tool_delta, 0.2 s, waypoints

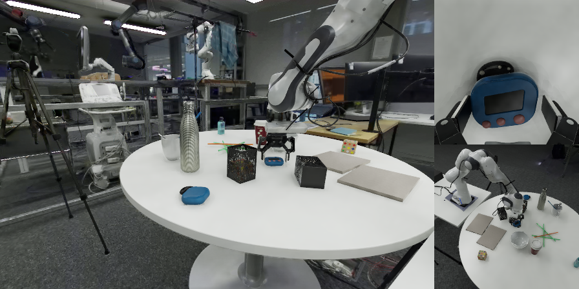R 235 290 806, 1 100 0, 100 -1 -8, 87. Camera 300, 0 26 97, 100 -1 0

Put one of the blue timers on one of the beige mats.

R502498501500500500501
